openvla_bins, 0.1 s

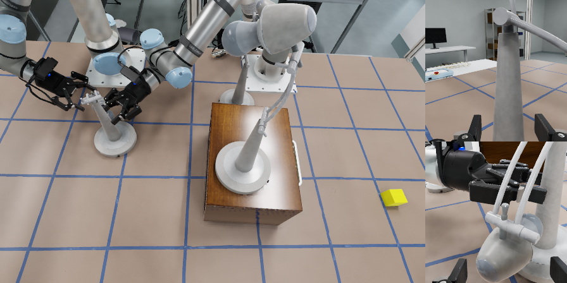R -460 -156 880, 85 44 30, -29 85 -44, 88. L -364 -85 809, -63 72 -30, -78 -57 27, 60. Camera 825, 7 -50 -87

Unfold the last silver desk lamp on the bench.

129 129 128 128 128 128 254 127 129 128 128 128 128 176
